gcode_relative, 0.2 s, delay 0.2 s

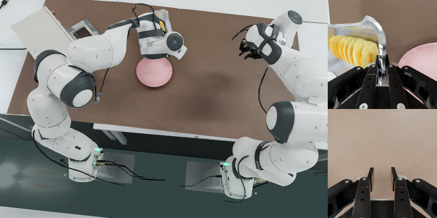R 546 -368 140, 10 24 -97, -38 -89 -26, 30. L 578 55 113, 51 18 -84, -80 -26 -54, 11. Camera -145 -10 1166, 32 2 -95, 10 -99 1

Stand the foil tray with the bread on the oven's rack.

T1 G91 G1 X0.0 Y0.0 Z0.0 A0.0 B0.0 C0.0 S29.9
T2 G91 G1 X2.4 Y20.4 Z0.9 A0.0 B0.1 C5.3 S10.9
